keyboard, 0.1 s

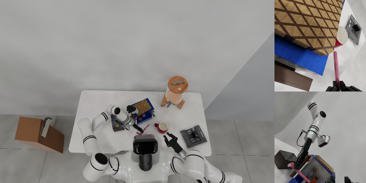R 204 1148 308, -60 0 80, 61 -64 47, 25. L 33 1256 369, 56 80 -21, 62 -58 -53, 9. Camera 1396, 0 87 50, 100 0 0

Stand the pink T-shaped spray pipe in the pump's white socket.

L> d8 r9 s2 k3 q2 l1 x9
